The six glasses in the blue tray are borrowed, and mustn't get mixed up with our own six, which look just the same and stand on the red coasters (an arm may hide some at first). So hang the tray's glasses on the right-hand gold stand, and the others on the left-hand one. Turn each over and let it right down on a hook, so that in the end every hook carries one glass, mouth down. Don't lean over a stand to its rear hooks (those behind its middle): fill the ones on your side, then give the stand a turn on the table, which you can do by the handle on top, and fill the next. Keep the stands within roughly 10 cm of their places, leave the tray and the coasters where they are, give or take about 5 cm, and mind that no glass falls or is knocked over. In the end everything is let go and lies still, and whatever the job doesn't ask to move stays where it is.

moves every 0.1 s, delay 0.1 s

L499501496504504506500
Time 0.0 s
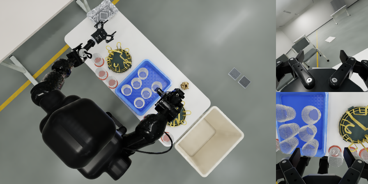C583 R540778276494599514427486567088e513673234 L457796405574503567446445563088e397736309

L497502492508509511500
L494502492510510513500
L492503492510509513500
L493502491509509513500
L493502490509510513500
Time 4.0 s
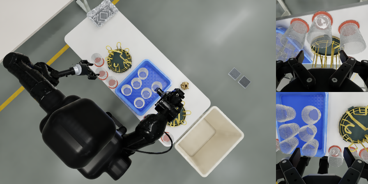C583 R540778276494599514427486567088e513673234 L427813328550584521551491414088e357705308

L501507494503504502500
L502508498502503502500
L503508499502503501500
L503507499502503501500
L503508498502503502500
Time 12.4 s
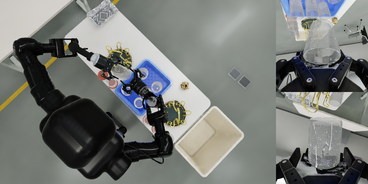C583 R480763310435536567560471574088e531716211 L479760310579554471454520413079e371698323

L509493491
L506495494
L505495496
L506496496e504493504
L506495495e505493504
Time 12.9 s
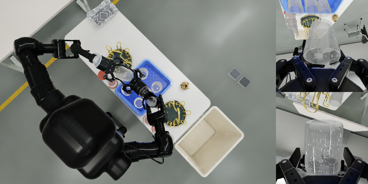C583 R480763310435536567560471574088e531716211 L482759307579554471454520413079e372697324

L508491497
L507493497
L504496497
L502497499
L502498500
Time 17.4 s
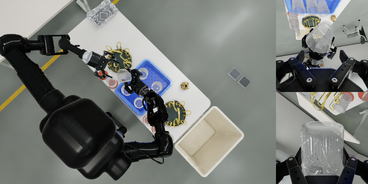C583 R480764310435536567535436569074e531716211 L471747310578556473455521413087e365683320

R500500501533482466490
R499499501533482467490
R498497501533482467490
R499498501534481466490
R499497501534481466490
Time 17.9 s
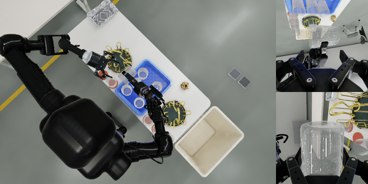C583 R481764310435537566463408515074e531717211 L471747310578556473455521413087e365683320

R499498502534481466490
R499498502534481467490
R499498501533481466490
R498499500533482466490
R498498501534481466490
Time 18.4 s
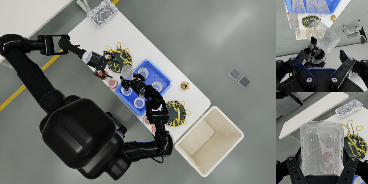C583 R481764310436537567424462448074e531716212 L471747310578556473455521413087e365683320

R498499500533480466490
R499498501533481466490
R499498501519490482490
R498498500505497497490
hold
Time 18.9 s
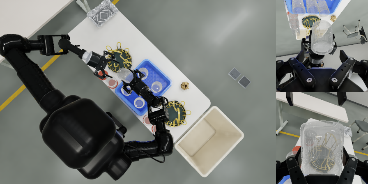C583 R481763311435537567440529426074e531714214 L471747310578556473455521413087e365683320

hold
hold
hold
hold
hold
hold
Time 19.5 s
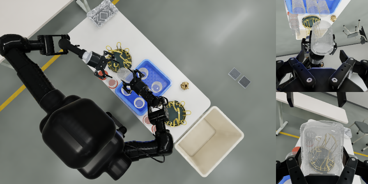C583 R481763311435536567440529426074e531714214 L471747310578556473455521413087e366683320

L509506497
L516511495
L515508494
L513507496
L512507497
L511507496
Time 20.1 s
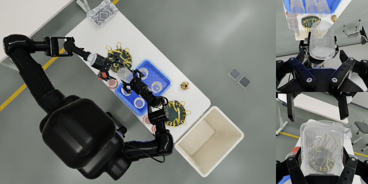C583 R481763311435536567440529426074e531714214 L477751308578556473455521413087e368688322

L509506497
L506504499
L506503499
L506504499e507500504
L507505498e508500505
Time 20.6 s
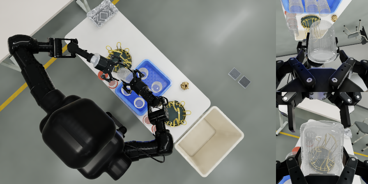C583 R481763311435536567440529426074e531714214 L480754307578556473455521413087e370691324

L510500500
L507501499
L503502500
hold
hold
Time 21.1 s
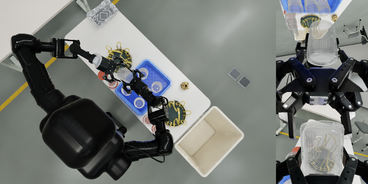C583 R481763311435536567440529426074e531714214 L482755306578556473455521413087e372691325

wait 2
L500500500500500500468
L500500500500500500468
L500500500500500500479
L500500500500500500488
L500500500500500500488
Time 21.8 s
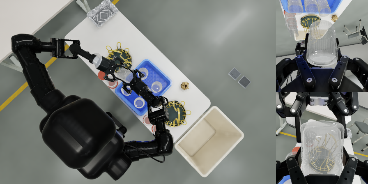C583 R481763311435536567440529426074e531714214 L482755306578556473455521413068e373691325

L500500500500500500488
R500500500500500500514
R500500500500500500513
R500500500499500500510
hold
hold
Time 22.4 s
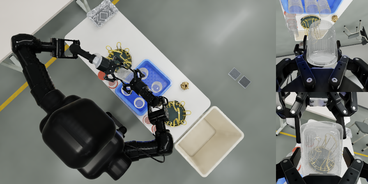C583 R480763311435536567440529425086e531714214 L482755306578556473455521413068e373691325

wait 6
L493504508
L486508515
L479514522
L475515524
L481512519
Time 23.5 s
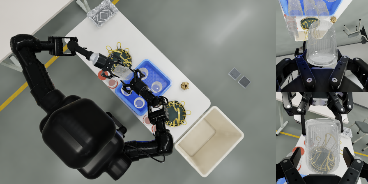C583 R480763311435537566440529425086e531713214 L477758312579555472454522414068e372691324

L487510514500493505490
L489508512499488507490
L489508509498486509490
L492508508498484510490
L494507507498483510490
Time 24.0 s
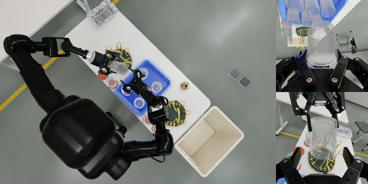C583 R480763311435537566440529425086e531713214 L471762320576563485469516406068e368687322

L494507507498484510490
L493509508497484509490
L493510509497484509490
L492513510497484509490
L492512511497484508490
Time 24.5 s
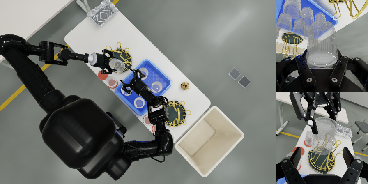C583 R480763311435537566440529425086e531713214 L469767325566575505497508400068e365682320

L490514512496484508490
L490515511495484507490
L495510505497491504490
L497510502498493503490
L495512505497490504490
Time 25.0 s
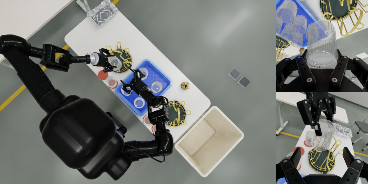C583 R480763311435537566440529425086e531713214 L465773332555582516523504403068e366684320

L495512503496491504490
L498507501498495502490
L500507500499497501490
L500508499499497501490
L499509499499497502490
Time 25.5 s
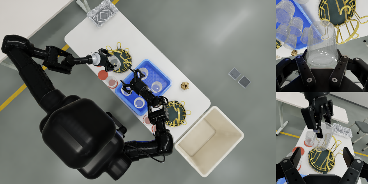C583 R480763311435537566440529425086e531713214 L463778334549585519535501406068e367687322

L499509499499498502490
L499508499499498501490
L499509500498497501490
L499506499
L499502499
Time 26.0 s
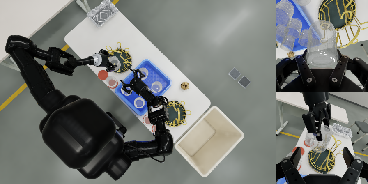C583 R480763311435537566440529425086e531713214 L463782334546586520540500408068e369690323

hold
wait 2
L499504500
L500507500
L500508500
L501508499
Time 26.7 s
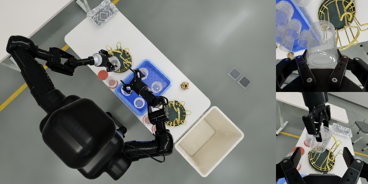C583 R480763311435537566440529425086e531713214 L463784335546587520540500408068e369692323

L500506499
L500506499
L500507500
L500508499
L501508499
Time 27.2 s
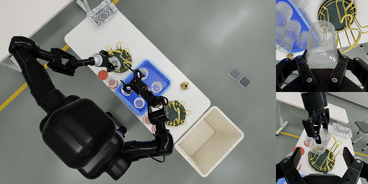C583 R480763311435537566440529425086e531713214 L463786335546587520540500408068e370694323

L501507499
L501506499
L500507499
L500508499
L500508499
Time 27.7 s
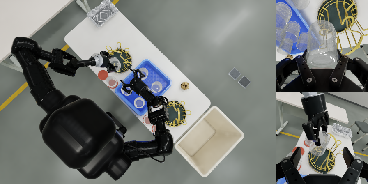C583 R480763311435537566440529425086e531713214 L463790335546587520540500408068e371696323

L501506499
L500506499
L500507499
L500509499
L501508498
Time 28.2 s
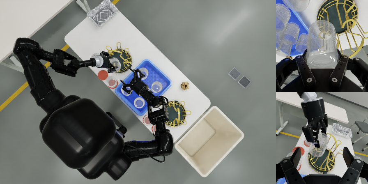C583 R480763311435537566440529425086e531713214 L463793335546587520540500408068e371698323

L501506498
L501506499
L500507499
L500508499
L500508499
